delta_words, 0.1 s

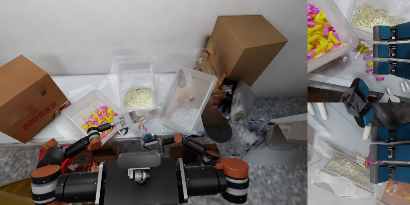R 2 1368 526, -2 24 97, 100 2 1, 2, tips -98 -73 130, -84 -88 118, -55 -96 105, -30 -111 100. L -180 1200 546, -16 92 36, 62 -19 76, 20, tips -100 70 133, -91 102 127, -64 116 124, -36 127 116. Camera 1370, 1 84 53, 100 -1 0

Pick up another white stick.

R near 3 cw 3 close 1t500500500i500500500 L right 0 open 3t499500500i500500500m500500500r500500500
